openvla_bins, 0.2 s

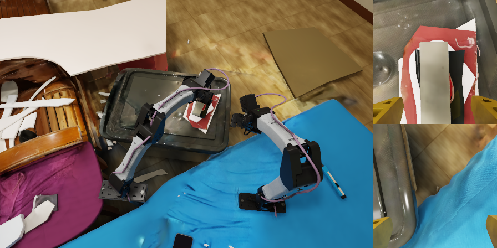R 282 7 1004, 9 14 99, 96 24 -13, 87. L 79 -145 1089, 19 -2 98, 93 31 -17, 62. Camera 1029, 1 -46 -89

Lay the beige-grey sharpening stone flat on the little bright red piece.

128 128 128 128 128 128 238 115 134 103 127 126 129 172
